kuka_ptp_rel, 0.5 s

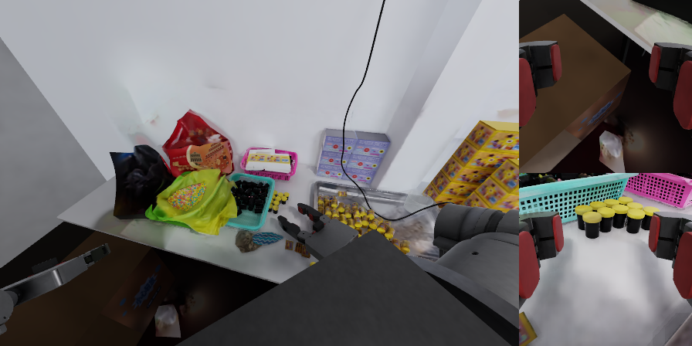R joints 59 -95 87 97 -44 8 -147, 549 -396 64, 95 12 -30, 14 -99 4, 106. L joints -101 -115 92 -123 23 85 8, 707 428 104, 73 3 -68, 2 -100 -1, 106. Torso joints 559. Base. Head -27 38. Camera 127 -28 756, 70 -34 -63, -45 -89 -2

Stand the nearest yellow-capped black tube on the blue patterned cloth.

R: PTP_REL {A1 3.97, A2 -4.50, A3 -2.91, A4 -1.20, A5 4.68, A6 -5.36, A7 -6.04}
